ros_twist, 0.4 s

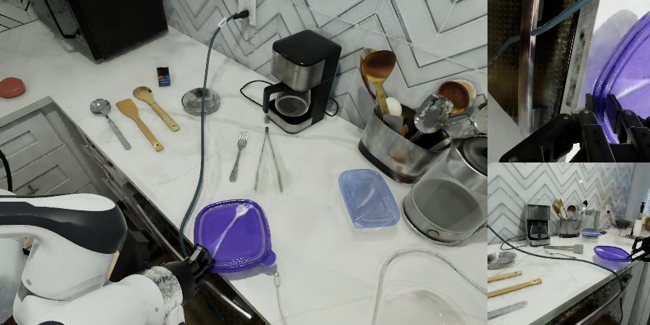R 306 -199 47, 58 23 -79, 73 30 62, 16. Camera 237 -420 654, 38 51 -77, 80 -60 0

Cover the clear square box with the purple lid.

twist: {linear: {x: 0.001, y: 0.000, z: 0.000}, angular: {x: 0.00, y: 0.00, z: 0.00}}
gripper: {position: 0.000}
